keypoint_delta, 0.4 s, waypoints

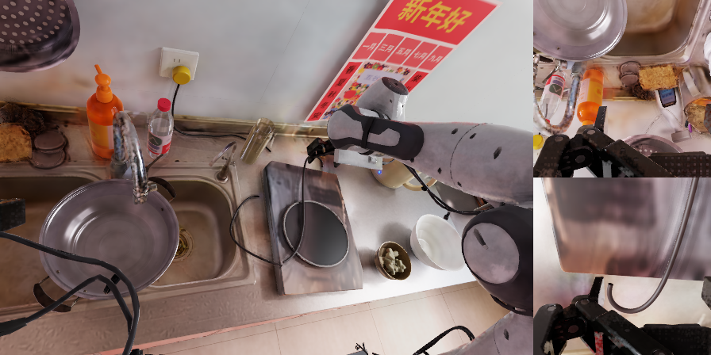R 448 705 549, 1 100 2, -100 1 -7, 88. L -214 426 153, -11 87 49, -97 0 -23, 88. Camera 828, 30 80 52, 94 -35 0

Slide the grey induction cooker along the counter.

R452544563503502495494500497
